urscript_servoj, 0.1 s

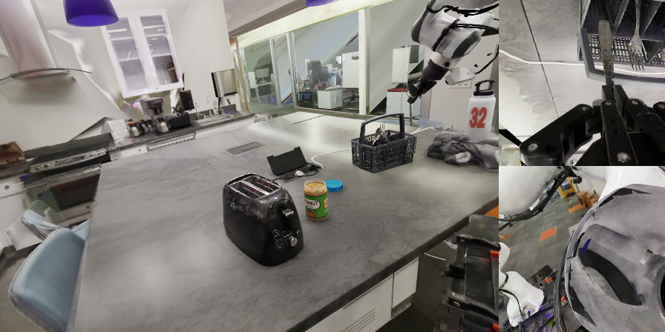R joints -37 31 -30 -95 60 139 -78, 406 -666 269, 53 -24 -81, 42 91 1, 8. Camera 238 582 502, 62 -70 -36, -78 -61 -15
servoj([-0.6509, 0.5496, -0.5290, -1.6511, 1.0464, 2.4250, -1.3571])
rq_move(233)

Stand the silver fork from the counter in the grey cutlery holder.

servoj([-0.6537, 0.5660, -0.5182, -1.6221, 1.0740, 2.3946, -1.3906])
rq_move(255)
